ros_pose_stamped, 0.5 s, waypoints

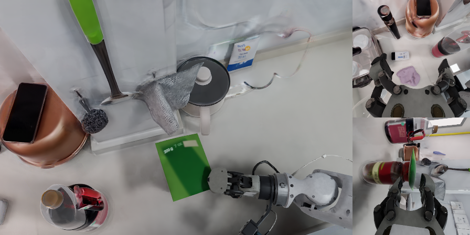R 328 -125 171, 37 93 -7, 8 5 100, 46. L 355 446 303, 74 -30 -60, -38 -93 -1, 121. Camera 234 -10 866, 38 -11 -92, -28 -96 0
right_pose: {position: {x: 0.3281, y: -0.1252, z: 0.1708}, orientation: {x: 0.156, y: 0.716, z: 0.671, w: 0.110}}
right_gripper: {position: 0.0463}
left_pose: {position: {x: 0.3552, y: 0.4461, z: 0.3032}, orientation: {x: 0.876, y: -0.175, z: 0.441, w: 0.083}}
left_gripper: {position: 0.1206}

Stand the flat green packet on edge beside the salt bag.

right_pose: {position: {x: 0.3361, y: -0.1089, z: 0.1719}, orientation: {x: 0.154, y: 0.716, z: 0.672, w: 0.112}}
right_gripper: {position: 0.0456}
